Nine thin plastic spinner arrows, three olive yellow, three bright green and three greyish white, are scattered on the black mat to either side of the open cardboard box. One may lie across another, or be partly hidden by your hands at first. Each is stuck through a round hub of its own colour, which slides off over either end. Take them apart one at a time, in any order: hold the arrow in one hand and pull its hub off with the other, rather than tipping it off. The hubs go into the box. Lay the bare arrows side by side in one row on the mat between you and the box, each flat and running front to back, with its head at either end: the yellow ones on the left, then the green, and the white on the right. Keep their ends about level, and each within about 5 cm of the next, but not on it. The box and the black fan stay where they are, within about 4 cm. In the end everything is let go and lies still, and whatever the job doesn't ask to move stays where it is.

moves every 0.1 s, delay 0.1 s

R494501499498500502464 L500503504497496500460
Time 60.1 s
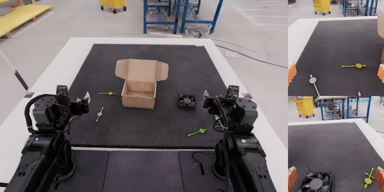C545 R572611365507510599600505492090 L427612367503511599600505496090

R488502498495500504464 L499506508494493500460
R480503496491500507482 L497507514490487499461
R478501494489501509500 L492499518491481498480
R480497493489504511500 L489487523495476497490
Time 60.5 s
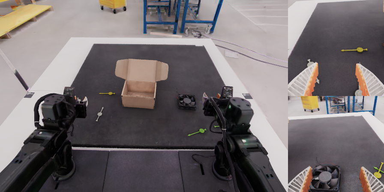C545 R565614365501517599600508498055 L428623368499530595600507498037

R484496493489507511500 L487477526499474496500
R485498493488508512500 L486476528500472494500
R486496494488508512500 L487479528500472493500
R485495495489508513500 L490485527498473492500
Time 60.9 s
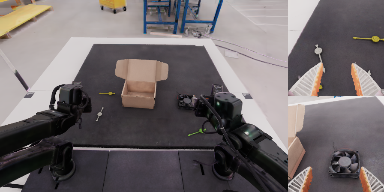C545 R554616363494532595599516501055 L427626374480546587598510517032

R483495495490507513500 L493491524496474492500
R480496495490505513500 L494498521493475491500
R479496495490504513500 L495502517491475491500
R478495495489503513500 L496507515489475491500
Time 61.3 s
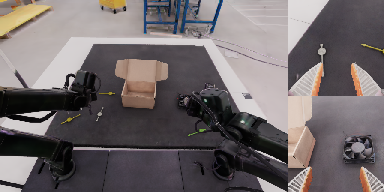C545 R546618361490544589597525498055 L426626384465555576592506538032

R475495495489502513500 L496510512487476491500
R474496495489501513500 L497511510486476491500
R471497494489499513500 L497511508485476491500
R469497494488497514500 L498512507485476490500
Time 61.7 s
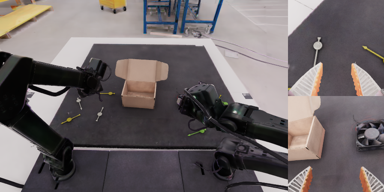C545 R538619359485553583594534495055 L428629391458567560583502556032

R467497493488496514500 L498514505484476489500
R465497493488495514500 L499515502484477488500
R463497492488494514500 L501515501484477487500
R462496492488493515500 L503515500484478486500
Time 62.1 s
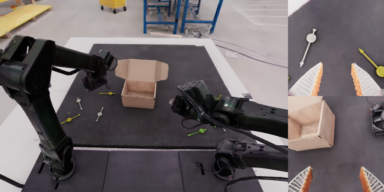C545 R529621357476562575590542494055 L430631399455578544570500572032

R461493493488492515500 L505515500484478485500
R459491494489492516500 L506515499484478484500
R456489494490491517500 L508514499484478484500
R455488494491491518500 L509514498484478484500
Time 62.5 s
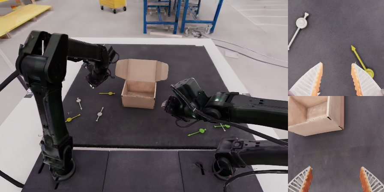C545 R521625355467570563587549492055 L433635405462588528554496584032

R454487494491491518500 L510513497484478483500
R453484495492490519500 L512513496485478483500
R452483496492490519500 L513513495485478482500
R454484496493490518500 L513512494486479483500
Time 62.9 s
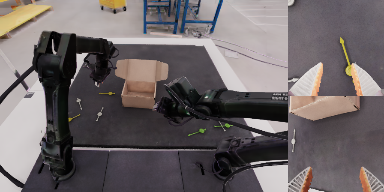C545 R511627353455574551582556492055 L437638411475596515535494593032

R458483497494491516500 L512511493487481485500
R462482498496492515500 L510509491488484487500
R470481499498494513500 L507507487489489491500
R473481499499494512500 L505506487490490493500
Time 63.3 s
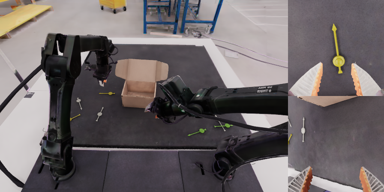C545 R503629351445573541578563492055 L441640415488599509519494598032

R475482500499495511500 L504506489490491493500
R475483500499495510500 L503506491491491494500
R476483501499495510500 L502507491491492494500
R476483501500495510500 L502506490491492494500
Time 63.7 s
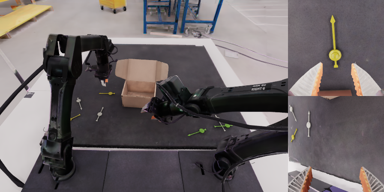C545 R499629350441572536575566492055 L443641416494600507512494599032

R477483501500496510500 L503506491491492494500
R479483502500496509500 L502506491492493495500
R482482502501497508500 L500505489492495497500
R484482503501498507500 L499505487492496498500
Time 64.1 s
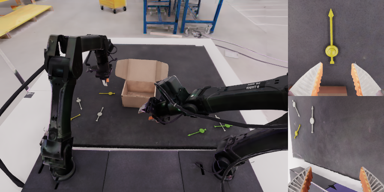C545 R497629350437571533573568493055 L444642417499600506507494600032

R486483503502499506500 L498505488492497499500
R486483503502499506500 L497505488492497499500
R487484503502499506500 L497504488492498500500
R489487502502499505500 L497504488493498500500
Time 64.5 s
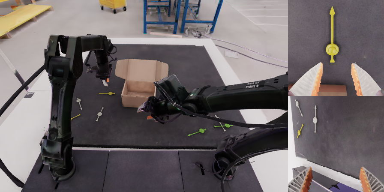C545 R495627350435569533571570493055 L445642416500600504505496600032

R493492501501499503500 L498502490494499500500
R496497500 L499501493496500500500
L499500496
hold
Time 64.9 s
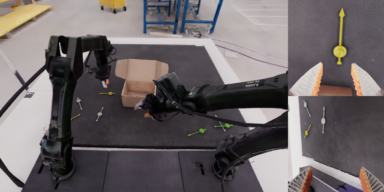C545 R493625351433566533569572495055 L444643414500600499504501600032

hold
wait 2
L496506503
L492513505
L488521507501502500500
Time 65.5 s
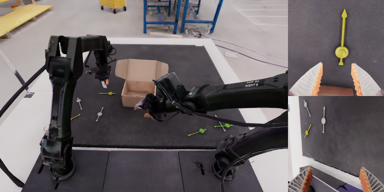C545 R493625351433566533569572495055 L443643413500600498503502600032

L487526508501503500500
L490527509502504500500
L495521508502504500500
L499519507503504500500
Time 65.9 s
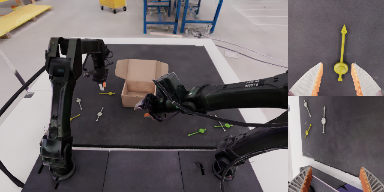C545 R493625351433566533569573495055 L439649414500600496503504600032

L501517506503503500500
L501518505503503500500
L500518505503502500500
L500517505503502500500
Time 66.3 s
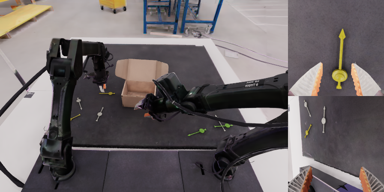C545 R493625351433566533569573495055 L439652414500600496504504600032

L500516505503502500500
L500516506503502500500
L500515505503502500500
L500512505502502500500
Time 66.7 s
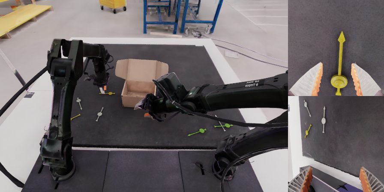C545 R493625351433566533569573495055 L439655415500600497504503600032

L500510504502502500500
L500508504502502500500
L500506505503502500500
L500505505503502500500
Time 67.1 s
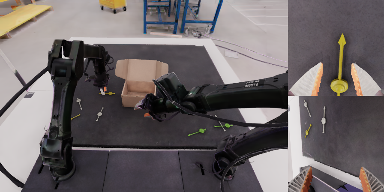C545 R493625351433566533569573495055 L439656415500600496504504600032

L500505505503502500500
L500505503
L500504502
L499502501
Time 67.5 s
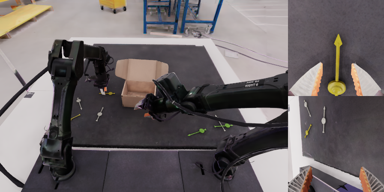C545 R493625351433566533569573495055 L439658415500600498505502600032

hold
hold
hold
L500502500
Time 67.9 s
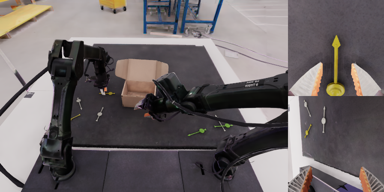C545 R493625351433566533569572495055 L439658416500600499506501600032

L500505499
L500506499
L500505499
L500503500
L500502500
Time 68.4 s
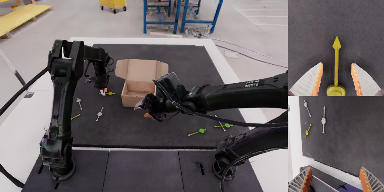C545 R493625351433566533569572495055 L439659416500600499506501600032

L500502499
L500502499
L500502499
L500502499
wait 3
L500502500
L500503500
L500503500
L500503500
L500503500
L500503500
L500503500
L500503500
L500503500
L500503500
L500503500
L500503500
L500503500
L500503500
L500503499
L500503499499500500468
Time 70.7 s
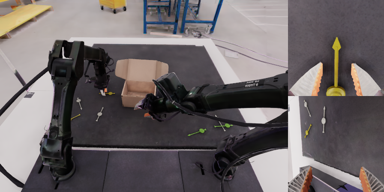C545 R493625351433566533569572495055 L439659416500600499506501600032

L500503499499500500468
L500501496498500500489
L500501495
L500501495
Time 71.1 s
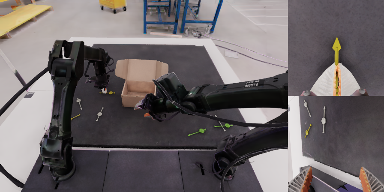C545 R493625351433566533569572495055 L439659417500600501506499600002

L500501495
L499501495
L499501495
L499501495
L499501495
L499500495
L499499495
L500488495
R499501500 L499477495
R498502501 L501465488500505500498
R497502501 L503453481503510500498
R497501502 L507452474507517499498
R495499503 L511451474512521498498
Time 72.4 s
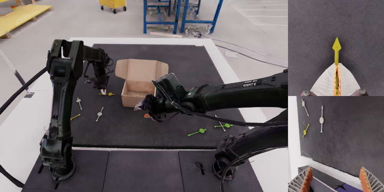C545 R493626350433567532570572494055 L438658412500600497510503600002

R495498503 L514455481517524496498
R494498504 L520461486519526495498
R493497504502500503500 L525465489519527493498
R493496505502500503500 L527465491520527492498
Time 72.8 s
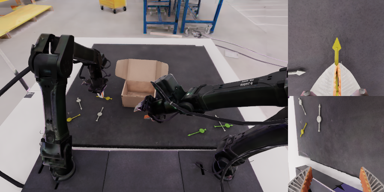C545 R492628350434569531571570494055 L439653400502600503529497596002

R492495506502500503500 L528465493520527491498
R492495506503500503500 L529465493520527490498
R491494505503500504500 L531465493520527490498
R492495505503500504500 L532466492519528489498
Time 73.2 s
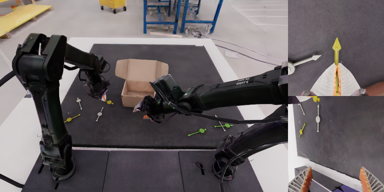C545 R491629351435569531571570494055 L444651392510599512549485586002

R492495505503501503500 L534466491519528488498
R492496505502501503500 L535466492518528487498
R492496505502501503500 L536466491517528487498
R492495507502501504500 L537466490517528486498
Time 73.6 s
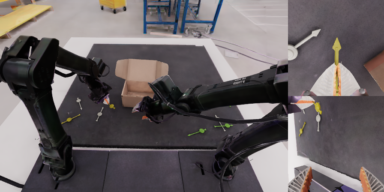C545 R490629351434569530571570494055 L451648385522596516566473570002

R492495507502501504500 L538467489516527485498
R492495507502501504500 L538467487516527485499
R492494507503501504500 L539467487515528484498
R492494506503501504500 L539466486515528483498
